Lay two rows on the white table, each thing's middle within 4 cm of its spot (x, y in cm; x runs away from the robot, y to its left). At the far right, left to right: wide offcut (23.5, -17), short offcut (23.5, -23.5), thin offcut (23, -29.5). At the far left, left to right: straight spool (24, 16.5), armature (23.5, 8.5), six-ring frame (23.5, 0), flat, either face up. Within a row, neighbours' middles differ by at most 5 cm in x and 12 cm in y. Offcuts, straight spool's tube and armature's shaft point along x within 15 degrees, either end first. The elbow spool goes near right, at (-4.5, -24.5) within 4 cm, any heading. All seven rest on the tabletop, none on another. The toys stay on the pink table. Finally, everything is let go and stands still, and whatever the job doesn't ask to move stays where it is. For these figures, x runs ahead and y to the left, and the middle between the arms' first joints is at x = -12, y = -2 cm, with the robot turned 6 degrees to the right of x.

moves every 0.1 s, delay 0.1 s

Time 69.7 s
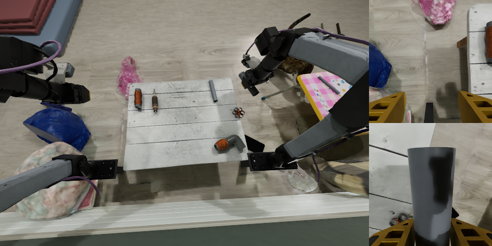C570 R573633348497600509593499536030 L406612317496591541600502505050

R427488507504517499490
R428490503502517498490
R430490500502517498490
R434495500502515498490
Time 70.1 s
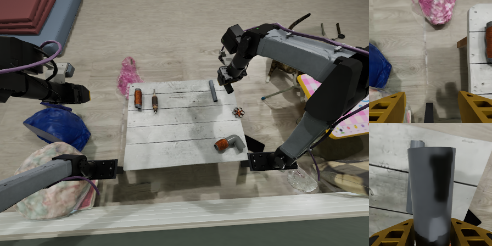C570 R546633350496599511596501527030 L406612317496591541600502505050

R439501498502514497490
R454512499501512496490
R467520499502510496490
R485524500502508496490
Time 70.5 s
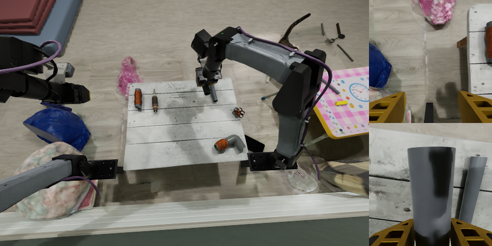C570 R527638349495599510598502521030 L406612317496591541600502505050

R494522503504507497490
R498519507505505498490
R499520507506504498490
R499519507506503498490
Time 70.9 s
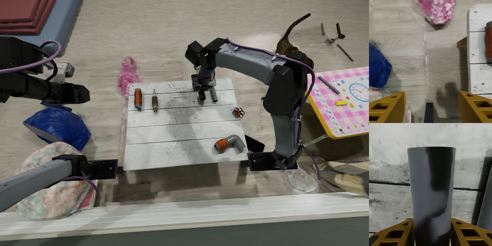C570 R525648348498600507599501516030 L406612317496591541600502505050

R499517507506502498490
R498513507506502499490
R498510507506501499490
R498508506506501499490
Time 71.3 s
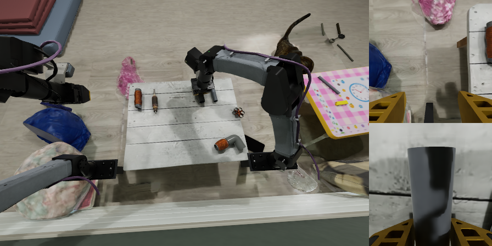C570 R525654348498600508599500516030 L406612317496591541600502505050

R499507506505502498490
R499502506505502498490
R500499505504501498490
R501499503504501497490
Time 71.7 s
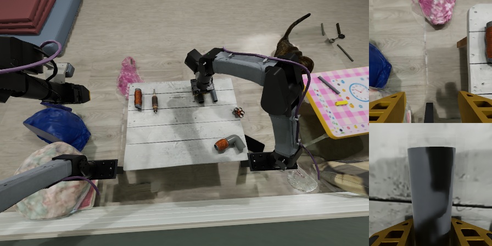C570 R524655348498600509599501516030 L406612317496591541600502505050

R501499503504501497490
R501499503504501497490
R501499503504501497490
R501499503504501497490
R500498503503501498490
R500498503503501499490
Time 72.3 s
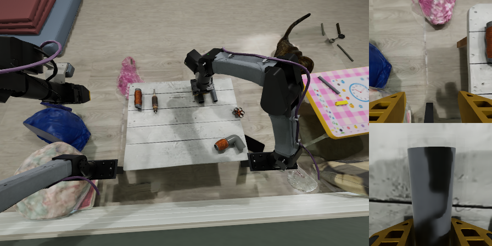C570 R524655348499599510599499516030 L406612317496591541600502505050

R500499503
R500499502
R500499501
hold
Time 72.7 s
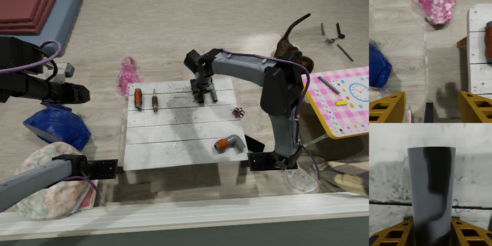C570 R524655349500599512599498515030 L406612317496591541600502505050

R500498501
R500498501
R500498500
hold
R500498500
R500498500
R500498501
R500498501
R500497501
R500497501
R499497501
R499497501
R499497501
R500497501
R500494501500500500524
R499490501500500500524
R499489501500500500521
R498487502
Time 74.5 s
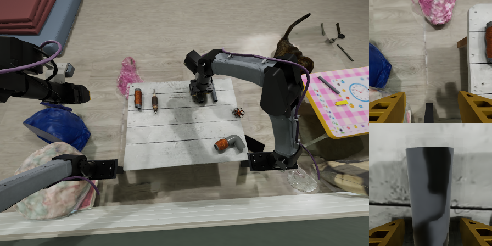C570 R525655349500599512599498515052 L406612317496591541600502505050

R499478502
R499468501
R502453500
R505442499
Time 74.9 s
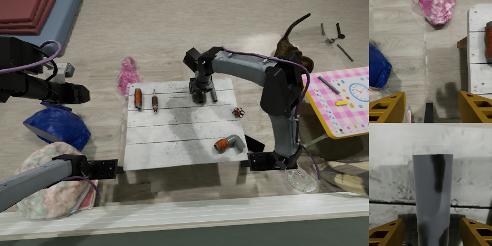C570 R523651350499599513599499515052 L406612317496591541600502505050

R524435497
R544431496500499498500
R569439496500497497500
R586448499502496497500
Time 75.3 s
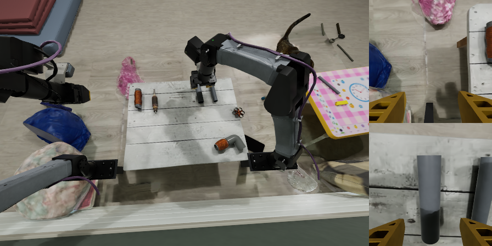C570 R529637350499599514599499515052 L406612317496591541600502505050

R597466499503494496500
R594479500504491495500
R586485503506488496500
R579485510509486498500
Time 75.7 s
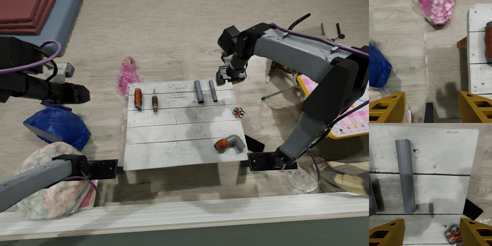C570 R561633348506599510598492516052 L406612317496591541600502505050

R578483512510485499500
R579483513511485499500
R580483512511485498500
R579485511511484498500
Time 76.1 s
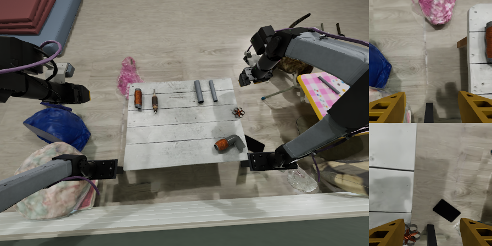C570 R588633349508599515597489521052 L406612317496591541600502505050

R578485511511483498500
R577486511511483498500
R575486511512482498500
R574485510512482498500
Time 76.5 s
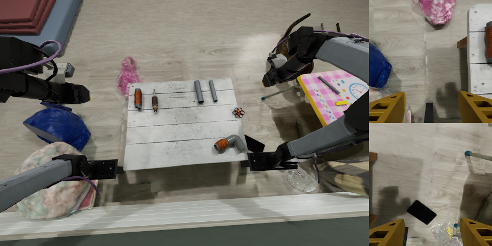C570 R613633351511598518595485526052 L406612317496591541600502505050

R574485511512481498500
R574485512512481498500
R574486514512481498500
R576487519513481498500
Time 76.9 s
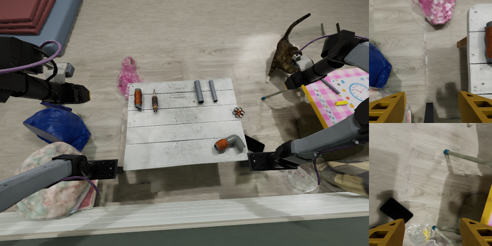C570 R642633349511596524592481533052 L406612317496591541600502505050

R578487521513481497500
R578487520513481497500
R578486519513481497500
R578486517513482497500
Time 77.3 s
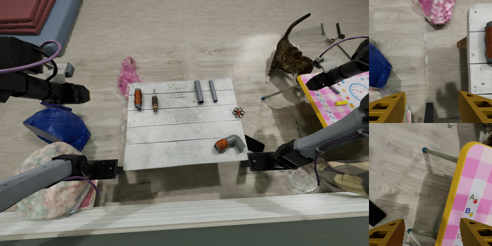C570 R669634352511594531588476540052 L406612317496591541600502505050

R573487514511483498500
R567489509509484499500
R554491506507486501500
R543493503505488503500
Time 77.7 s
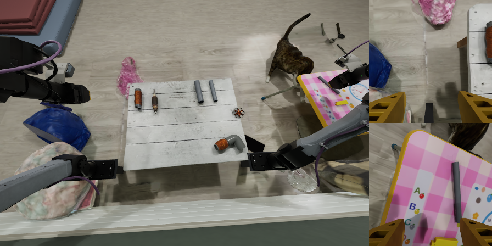C570 R697633356514591540583467545052 L406612317496591541600502505050

R529493501503490504500
R519493499503492505500
R509494497502493506500
R505494496502494506500
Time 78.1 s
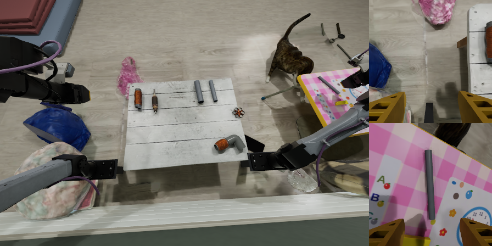C570 R708633358513590542580466548052 L406612317496591541600502505050

R500495496502495506500
R495496495502496505500
R493495495502496505500
R494495496503496504500
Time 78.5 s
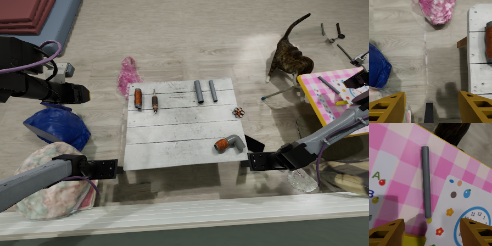C570 R709633358511591541580467550052 L406612317496591541600502505050

R494494496503496504500
R495494497503497504500
R494494497503497504500
R495494497503497504500
R495494497503497504500
R495494497503497504500
R495494497503497504500
R495494497503497504500
R495494497503497504500
R496494497503497504500
R496494498504497504500
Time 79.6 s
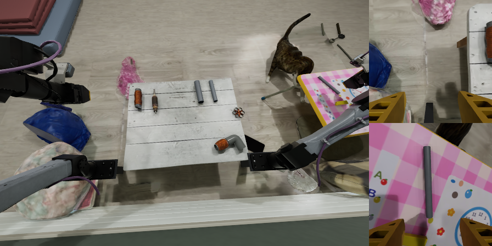C570 R709633357511591541580468551052 L406612317496591541600502505050

R497493498503497503500
R498493499503498502500
R498493500503498502500
R499494500503498502500
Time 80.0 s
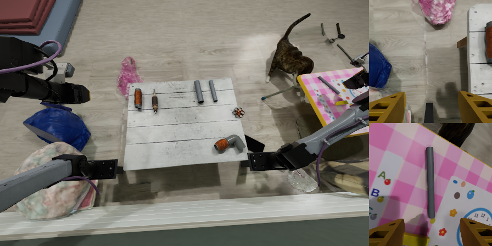C570 R708633357509591541580469551052 L406612317496591541600502505050

R499494500503498502500
R499494500503498502500
R499495500503498502500
R499496499503498502500
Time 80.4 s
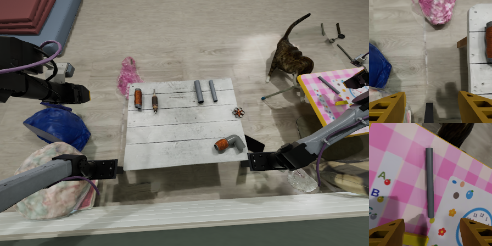C570 R708632357509591541580469551052 L406612317496591541600502505050

R499496500503498502500
R499496499503498502500
R502506501503498502500
R505516502503498502500
R507530504502498502500
R509542507502498502500
R510545510503498501500
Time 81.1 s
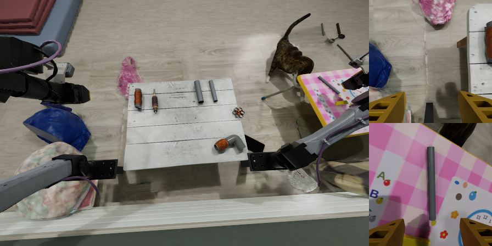C570 R709638357507591540581471551052 L406612317496591541600502505050

R509541512504498500500
R509530513505498499500
R508523515505498498500
R508519514505498498500
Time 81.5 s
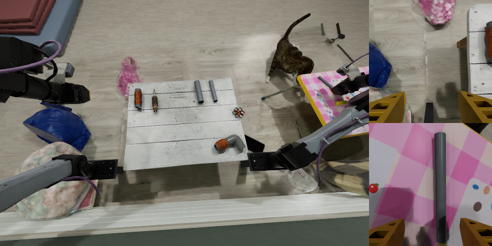C570 R711650359506592540581472552052 L406612317496591541600502505050

R506518512505498499500
R505515511504498499500
R504512511504498499500
R503513511504498499500
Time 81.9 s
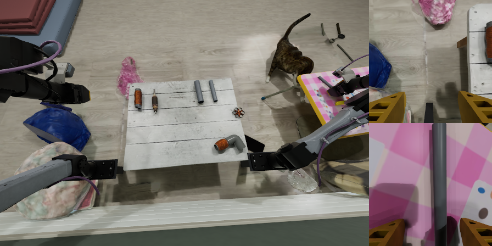C570 R712654360507591540581471552052 L406612317496591541600502505050

R503515512504498499500
R502514511504498500500
R501513509503498500500
R500513509503498501500
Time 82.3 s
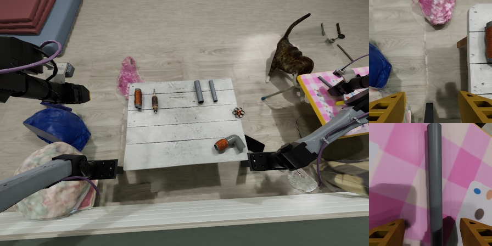C570 R713654360508591541580470551052 L406612317496591541600502505050

R500513508502498501500
R500513508502498501500
R499513508
R498513507
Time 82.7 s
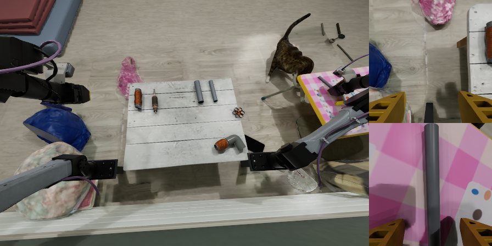C570 R713654361508590542580469551052 L406612317496591541600502505050

R498513506
R498513506
R498513506
R498513506
R498516506502498501460
R498519506502498501460
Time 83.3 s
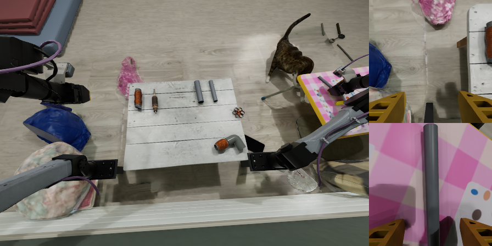C570 R713654361508590542580469551034 L406612317496591541600502505050

R498517505501499501466
R496511504501499501486
R496511504501499501488
R495511502501499502488
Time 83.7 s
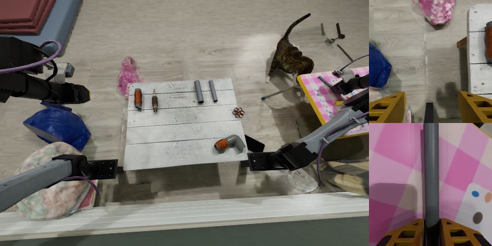C570 R714655362509590543580468551012 L406612317496591541600502505050

R494511502500499502488
R494511501
R494501501500499503490
R494491501500499503490
